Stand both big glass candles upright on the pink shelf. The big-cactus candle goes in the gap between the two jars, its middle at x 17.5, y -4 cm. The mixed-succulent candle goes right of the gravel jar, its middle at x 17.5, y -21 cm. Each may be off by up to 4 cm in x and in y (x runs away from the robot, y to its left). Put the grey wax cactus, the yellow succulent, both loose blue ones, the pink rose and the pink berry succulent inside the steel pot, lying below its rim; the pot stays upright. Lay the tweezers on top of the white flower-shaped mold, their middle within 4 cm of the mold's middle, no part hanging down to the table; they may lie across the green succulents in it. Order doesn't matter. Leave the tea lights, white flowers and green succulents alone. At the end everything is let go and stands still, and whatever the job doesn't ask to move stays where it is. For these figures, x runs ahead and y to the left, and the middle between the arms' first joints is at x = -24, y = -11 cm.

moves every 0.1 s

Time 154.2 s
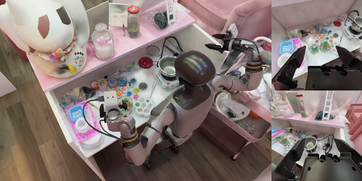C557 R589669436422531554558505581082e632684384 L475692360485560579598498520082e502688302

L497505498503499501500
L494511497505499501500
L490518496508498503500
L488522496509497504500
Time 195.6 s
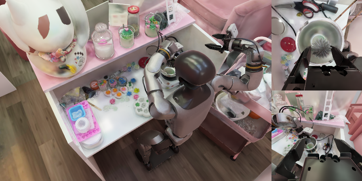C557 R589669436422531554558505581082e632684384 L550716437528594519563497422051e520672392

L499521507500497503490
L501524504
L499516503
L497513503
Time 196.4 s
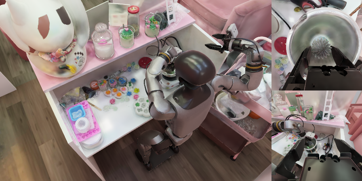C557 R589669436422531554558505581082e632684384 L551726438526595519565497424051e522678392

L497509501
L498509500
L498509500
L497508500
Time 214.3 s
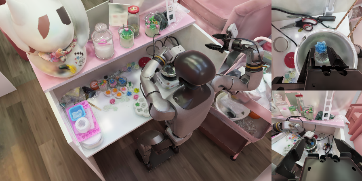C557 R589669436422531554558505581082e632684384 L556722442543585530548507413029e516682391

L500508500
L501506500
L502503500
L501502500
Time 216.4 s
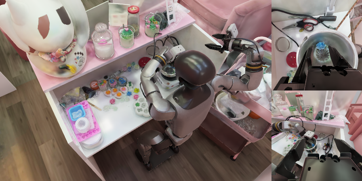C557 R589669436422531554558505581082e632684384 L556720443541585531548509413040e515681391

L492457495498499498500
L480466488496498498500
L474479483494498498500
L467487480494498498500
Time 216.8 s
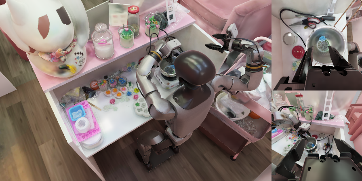C557 R589669436422531554558505581082e632684384 L547709440540586531551507414040e510674389

L481492484496500498500
L482497482496500499500
L477501480495499499500
L466501479495497499500
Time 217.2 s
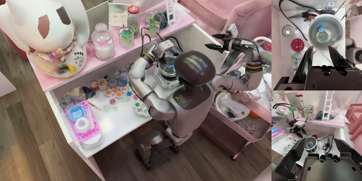C557 R589669436422531554558505581082e632684384 L538708435540587529553503415040e502673386

L481502483496500499500
L480506484496499500500
L477511484496498500500
L469514482496496500500
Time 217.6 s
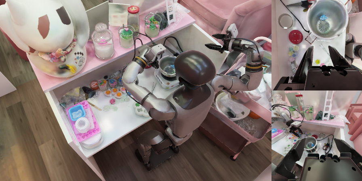C557 R589669436422531554558505581082e632684384 L527711429538589526557499418040e494675379

L481510487
L481510487498498500500
L478513486498497500500
L469516484498495501500
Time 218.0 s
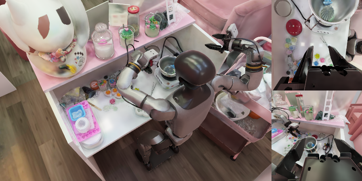C557 R589669436422531554558505581082e632684384 L517716423536590525561497421040e488677373

L480510489499497501500
L480510489499497501500
L476513487499496502500
L467517483498494502500
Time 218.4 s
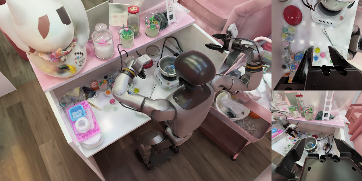C557 R589669436422531554558505581082e632684384 L510721419534591524565496424040e484679368

L478511489499497501500
L479511490500497501500
L476513488499495502500
L467516484499493503500
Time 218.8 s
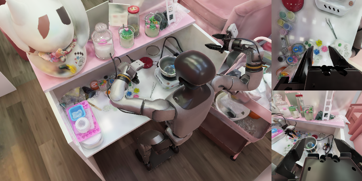C557 R589669436422531554558505581082e632684384 L499727413530592524570496429040e481681360

L478510489499496502500e496509486
L477510490500495502500e496509486
L474510490500494502500
L466511487500492502500
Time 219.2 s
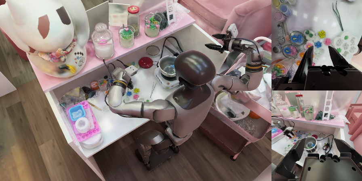C557 R589669436422531554558505581082e632684384 L492732408527593524574496433040e480684355

L475508491500495501500
L474509490500494502500
L471511487499494502500
L466513483498492503500
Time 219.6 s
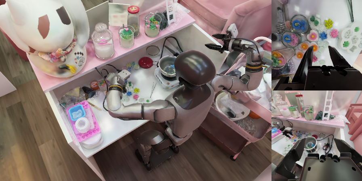C557 R589669436422531554558505581082e632684384 L481736403523594524579497439040e479685350

L474509488499494502500
L479508489499495502500
L481507490499495501500
L481507489499495502500
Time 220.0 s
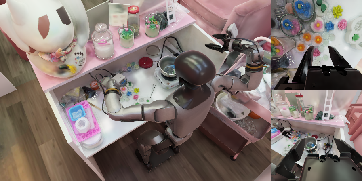C557 R589669436422531554558505581082e632684384 L475739400520595524582498443040e479685348

L484505491500496501500
L487504492500497501500
L489503494
L491502495500497501500
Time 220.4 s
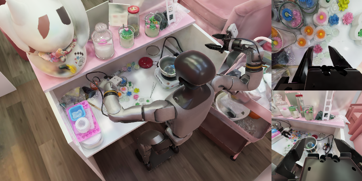C557 R589669436422531554558505581082e632684384 L471741397518595524584498445040e479686346

L491502495499497501500
L492502495499497501500
L491502495
L493502495
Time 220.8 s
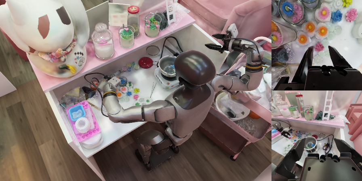C557 R589669436422531554558505581082e632684384 L469742396516596524585499447040e479686346

L494501496
L496500497
L497500498
L498500498
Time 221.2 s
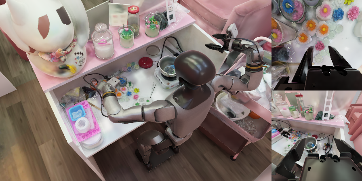C557 R589669436422531554558505581082e632684384 L468742395516596524585499447040e479686345

L498500498
L498500498
L498499498
L498499499
L498499498
L498499499
L498499499
L498499499
L498499499
L498499499
L498499499
L498499499
L498499499
L498499499
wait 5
